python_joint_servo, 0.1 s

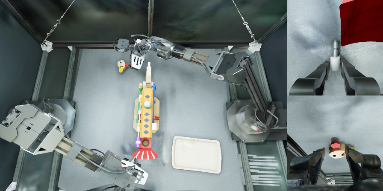R joints -32 46 -31 14 48 -27, 300 103 50, 10 48 -87, -98 17 -1, 40. L joints -31 27 5 6 60 77, -198 84 20, 10 -1 -99, -38 -93 -3, 15. Camera -146 29 828, 32 1 -95, 1 -100 0
right.servo_j([-0.560, 0.805, -0.547, 0.240, 0.832, -0.479])
right.gripper.move(0.040)
left.servo_j([-0.542, 0.473, 0.088, 0.113, 1.051, 1.343])
left.gripper.move(0.015)

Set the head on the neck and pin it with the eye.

right.gripper.move(0.041)
left.servo_j([-0.543, 0.433, 0.065, 0.111, 1.083, 1.355])
left.gripper.move(0.000)
